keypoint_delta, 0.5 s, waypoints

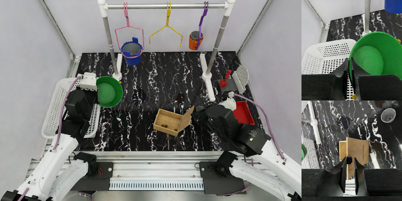R 182 644 312, -17 56 81, 76 60 -26, 14. L -278 615 437, -3 18 98, 98 21 -1, 4. Camera 850, -2 86 51, 100 2 0

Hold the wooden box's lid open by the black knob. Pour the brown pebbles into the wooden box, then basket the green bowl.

R499500500513509496492492503 L458485505459516496468526488
